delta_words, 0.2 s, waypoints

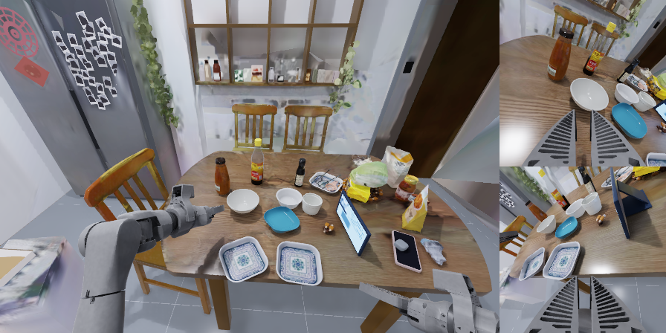R 325 584 282, -47 59 65, 84 52 14, 20. L -116 538 541, 39 55 74, 91 -38 -19, 26. Base. Camera 671, 0 55 84, 100 0 0

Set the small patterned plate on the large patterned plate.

R down 1 tipaway 0 open 1 L right 0 tipaway 0 close 1 B520505503
